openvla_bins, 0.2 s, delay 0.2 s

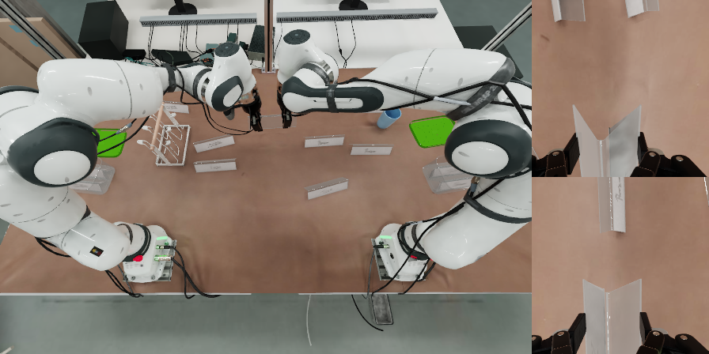R 78 -238 861, 1 36 93, 6 93 -36, 60. L -26 -228 871, 22 33 92, -6 -93 35, 61. Camera 936, -1 -35 -94

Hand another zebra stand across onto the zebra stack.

128 128 128 128 127 128 60 127 128 127 128 128 128 59
